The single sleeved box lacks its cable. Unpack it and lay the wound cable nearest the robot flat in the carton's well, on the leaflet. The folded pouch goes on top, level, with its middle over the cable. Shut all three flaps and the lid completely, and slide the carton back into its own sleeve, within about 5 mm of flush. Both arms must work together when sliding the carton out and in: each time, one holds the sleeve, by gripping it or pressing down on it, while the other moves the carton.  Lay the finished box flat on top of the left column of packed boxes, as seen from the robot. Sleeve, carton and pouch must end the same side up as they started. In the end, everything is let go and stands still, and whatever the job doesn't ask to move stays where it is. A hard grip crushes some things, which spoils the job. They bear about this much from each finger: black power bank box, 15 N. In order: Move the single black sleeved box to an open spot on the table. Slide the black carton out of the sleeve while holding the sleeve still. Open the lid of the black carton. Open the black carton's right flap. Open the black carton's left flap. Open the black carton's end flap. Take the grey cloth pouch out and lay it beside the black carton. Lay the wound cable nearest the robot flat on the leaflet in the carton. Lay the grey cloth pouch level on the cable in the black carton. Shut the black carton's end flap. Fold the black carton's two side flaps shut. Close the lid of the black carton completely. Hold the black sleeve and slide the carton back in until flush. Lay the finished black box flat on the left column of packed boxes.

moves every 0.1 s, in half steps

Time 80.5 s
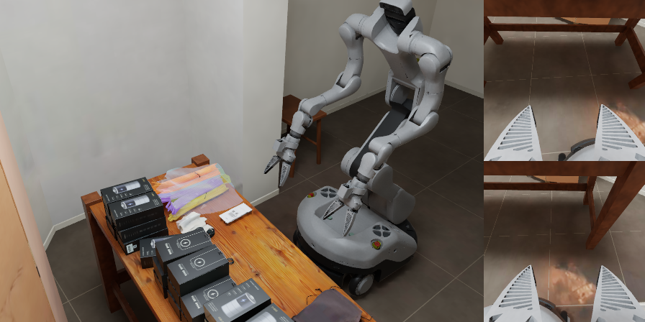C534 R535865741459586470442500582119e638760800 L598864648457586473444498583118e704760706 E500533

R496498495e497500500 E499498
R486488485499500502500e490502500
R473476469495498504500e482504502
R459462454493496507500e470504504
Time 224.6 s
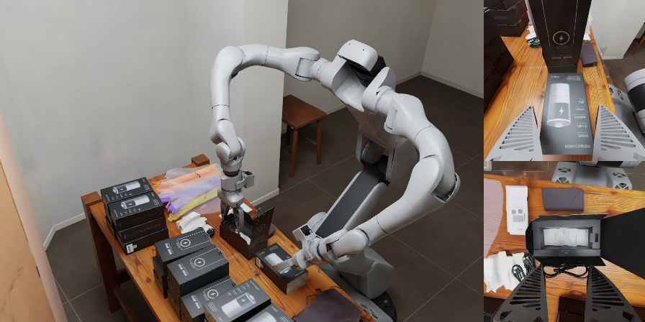C534 R488806591500600501564501423081e482676661 L534816553461575553581501559113e613679500 E500549

R561498556e503436521
R548496550498498499500e505446518
R529496532e505464511
R509496511e502484504
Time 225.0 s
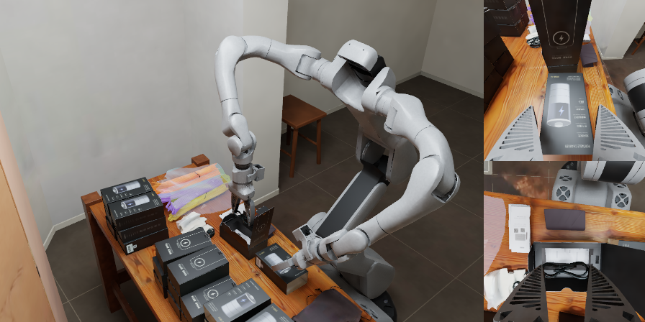C534 R496806600500600500565500424081e483667664 L534816553461575553581501559113e613679500 E500549

hold
hold
R502502504
R502502504
hold
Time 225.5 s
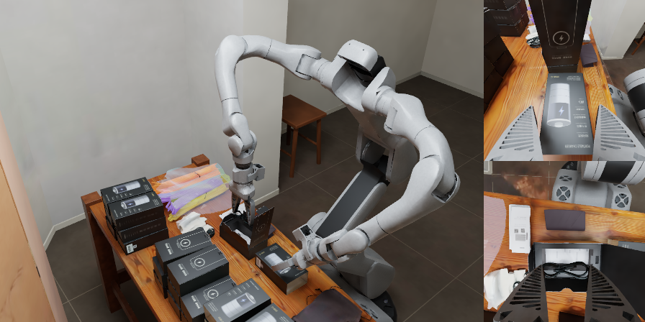C534 R496806600500600500565500424081e483667664 L534816553461575553581501559113e613679500 E500549

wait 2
R500512500
R500524500
R501532503
R501534503
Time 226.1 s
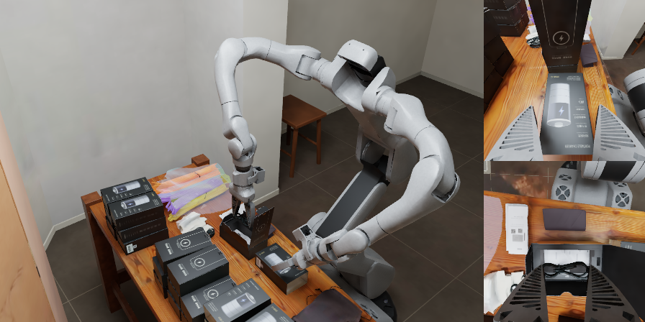C534 R497810600500600500565499424081e483669663 L534816553461575553581501559113e613679500 E500549

R501534503
R501534503
R501534503
R501534503
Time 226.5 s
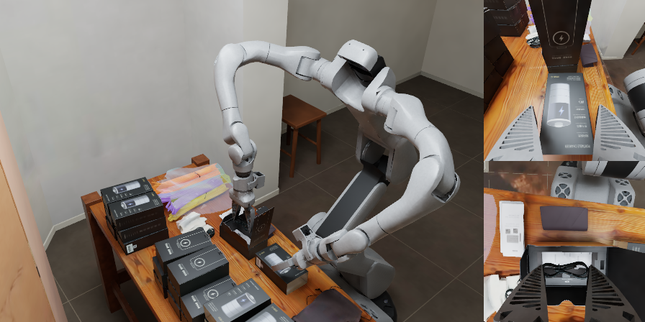C534 R497816600500600500565500424081e482673661 L534816553461575553581501559113e613679500 E500549

R501534503
R501534503
R499534504
R501534503
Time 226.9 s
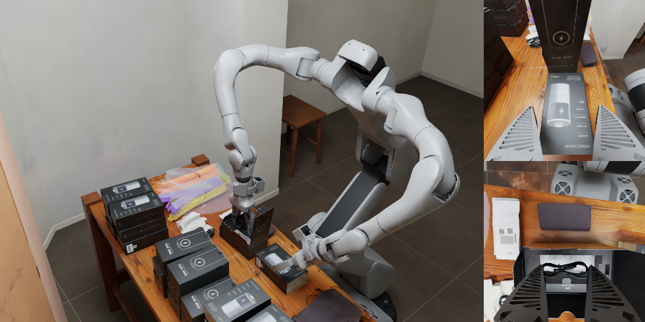C534 R497822600500600500565500424081e482677660 L534816553461575553581501559113e613679500 E500549

R501534503
R501534503
R501534503
R501534503
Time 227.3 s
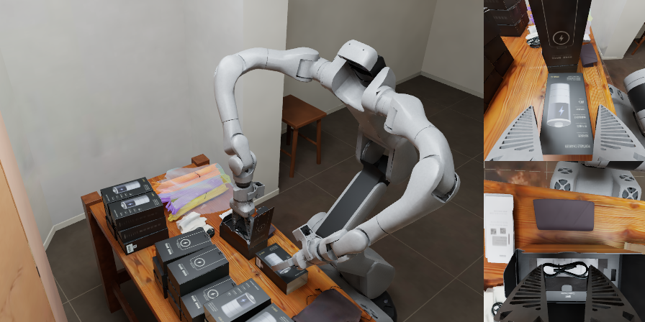C534 R497828600500600500565500424081e482681658 L534816553461575553581501559113e613679500 E500549

R501534503
R501534503
R501524503
R501514503
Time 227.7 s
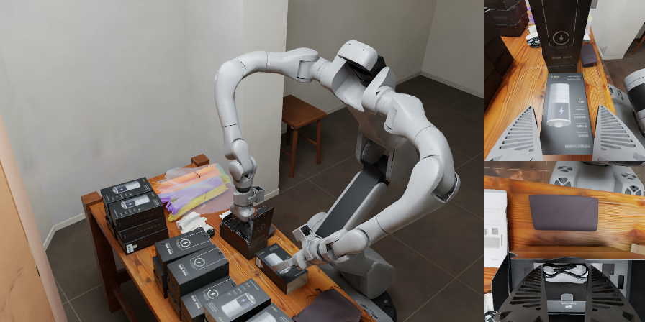C534 R497833600501600500565500424081e483685657 L534816553461575553581501559113e613679500 E500549

R499510502
R499510502
R499508502500498500516
R499504502500498500516
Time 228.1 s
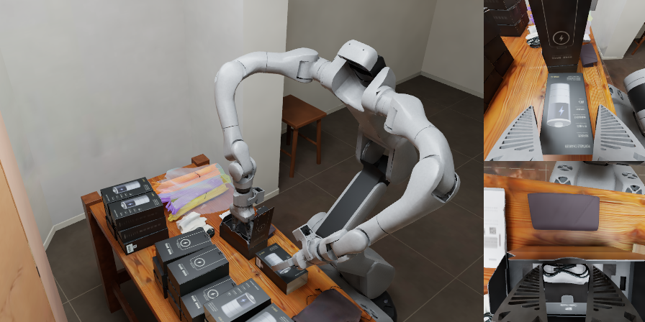C534 R497834600500600500565499424091e483686657 L534816553461575553581501559113e613679500 E500549

R501502503502500501509
R501502503
hold
hold
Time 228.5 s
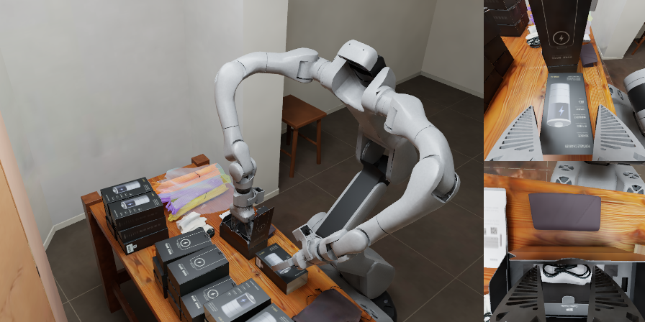C534 R497834601500600500565500424095e483685657 L534816553461575553581501559113e613679500 E500549

R503488499
R501476498
R498468496
R498466496
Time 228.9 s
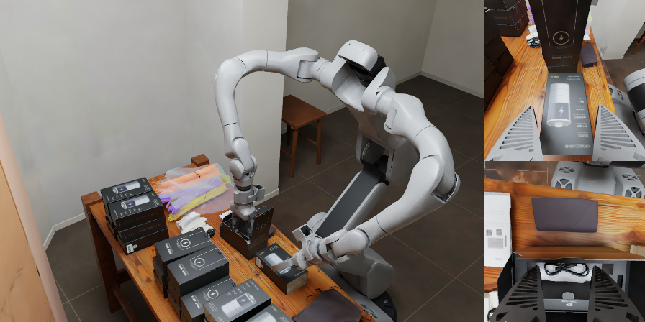C534 R497830601500600501565500424095e483683658 L534816553461575553581501559113e613679500 E500549

R498466496
R498466496
R498466496
R498472496
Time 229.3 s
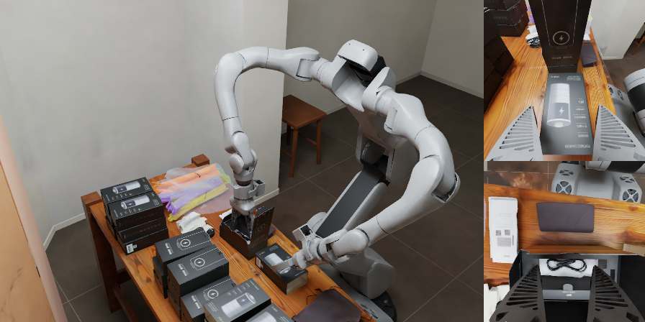C534 R497825601500600501565500424095e482679659 L534816553461575553581501559113e613679500 E500549

R498470496498500499512
R499468497500500500512
R499466497500500500507
R499466497
